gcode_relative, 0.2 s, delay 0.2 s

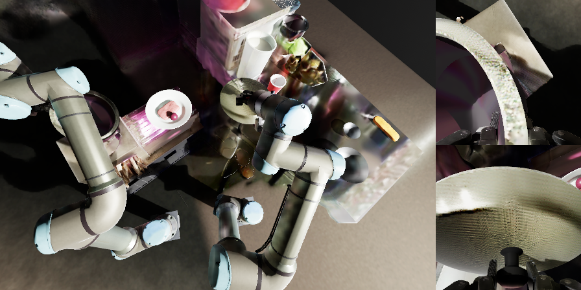R 440 -212 643, 71 0 -70, 0 100 0, 35. L 545 546 492, 3 18 -98, 13 97 19, 26. Camera 75 16 1185, 32 -14 -94, -17 -98 9

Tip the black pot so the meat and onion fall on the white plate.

T1 G91 G1 X0.0 Y0.0 Z0.0 A0.0 B0.0 C0.0 S0.1
T2 G91 G1 X1.0 Y-0.6 Z0.4 A-0.1 B-0.1 C-0.1 S0.0
